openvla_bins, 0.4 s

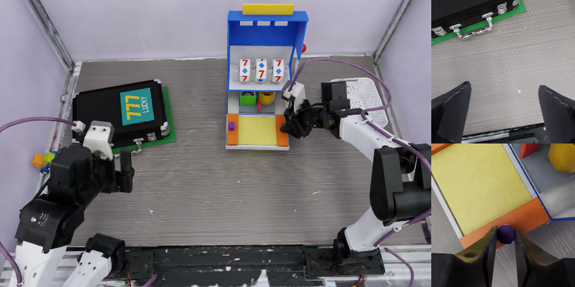R 206 -54 1014, -67 -8 74, 53 -74 40, 20. L -238 56 801, 13 -43 89, 99 11 -9, 77. Camera 970, -2 -49 -87

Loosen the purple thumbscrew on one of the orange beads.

129 123 129 128 123 122 21 128 128 128 128 128 128 226
